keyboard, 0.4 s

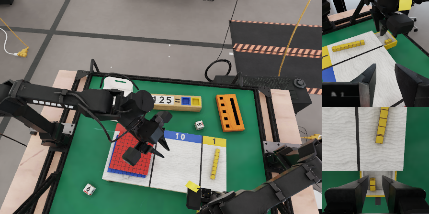R 183 694 14, 4 99 16, 99 -1 -15, 23. L 18 581 139, 66 56 -49, -59 -1 -81, 23. Camera 824, 2 89 45, 100 -2 0

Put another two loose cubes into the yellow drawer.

R> d20 f4 w68 e9
